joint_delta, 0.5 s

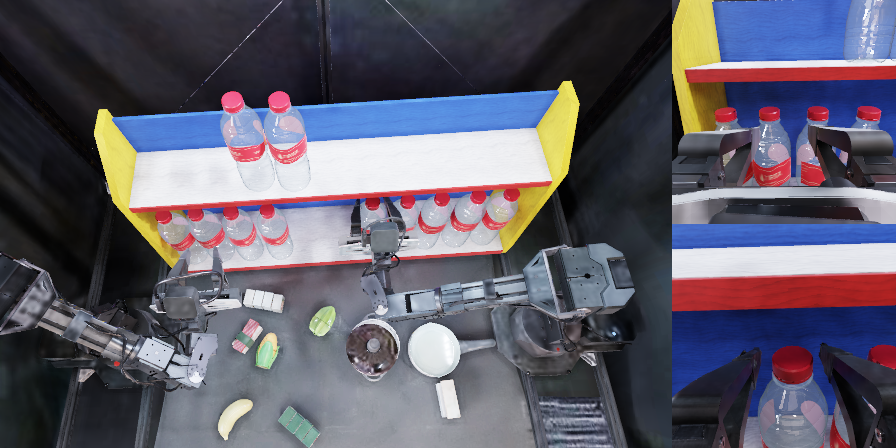R joints 0 10 19 -92 88 120, 221 -81 271, 100 4 0, 4 -100 0, 44. L joints -25 -11 43 74 112 -124, 114 247 286, 100 4 -1, 4 -100 -2, 45. Camera -169 -8 1038, 41 0 -91, -3 -100 -1

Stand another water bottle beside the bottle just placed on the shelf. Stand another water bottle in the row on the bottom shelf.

R584489497533573485501 L500500500500500500501
